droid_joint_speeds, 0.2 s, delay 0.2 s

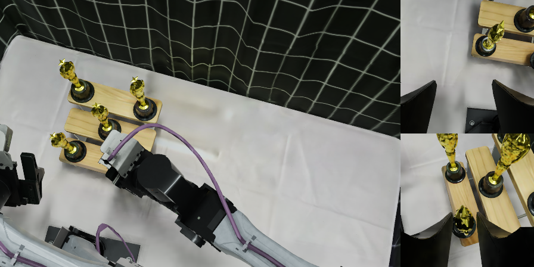R joints 64 86 56 5 -5 -3, 184 182 182, 31 86 -41, 94 -34 1, 30. L joints 77 52 59 -78 45 62, 129 353 208, 74 7 -67, 11 -99 2, 70. Camera 55 -5 1057, 24 5 -97, 21 -98 0

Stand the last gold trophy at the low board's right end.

[-0.01, 0.01, 0.00, 0.01, -0.02, -0.01, 1.00, 0.00, 0.00, 0.00, 0.00, 0.00, 0.00, 0.19]
